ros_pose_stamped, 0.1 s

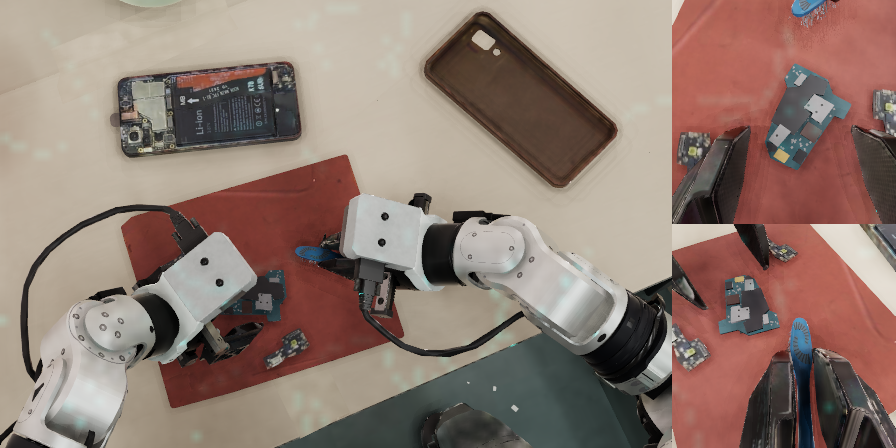R 288 -27 35, 43 72 -55, 86 -52 -2, 11. L 285 62 23, 10 -62 -78, -98 -21 4, 55. Camera 86 49 933, 24 -10 -97, -37 -93 0
right_pose: {position: {x: 0.2883, y: -0.0274, z: 0.0352}, orientation: {x: -0.768, y: -0.429, z: -0.411, w: 0.240}}
right_gripper: {position: 0.0115}
left_pose: {position: {x: 0.2848, y: 0.0617, z: 0.0230}, orientation: {x: 0.736, y: -0.589, z: 0.246, w: 0.224}}
left_gripper: {position: 0.0546}

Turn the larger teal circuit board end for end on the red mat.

right_pose: {position: {x: 0.2883, y: -0.0275, z: 0.0350}, orientation: {x: -0.768, y: -0.430, z: -0.410, w: 0.239}}
right_gripper: {position: 0.0000}
left_pose: {position: {x: 0.2858, y: 0.0547, z: 0.0344}, orientation: {x: 0.832, y: -0.437, z: 0.300, w: 0.163}}
left_gripper: {position: 0.0745}
